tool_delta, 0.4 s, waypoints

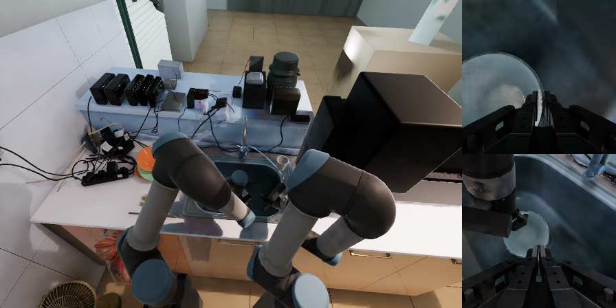R 184 928 545, -52 64 57, 67 -11 73, 1. L 26 1068 580, -12 99 8, -76 -4 -65, 9. Camera 973, 2 74 67, 100 -2 0

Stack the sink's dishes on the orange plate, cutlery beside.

R500500500500500500499 L487509458500500500491
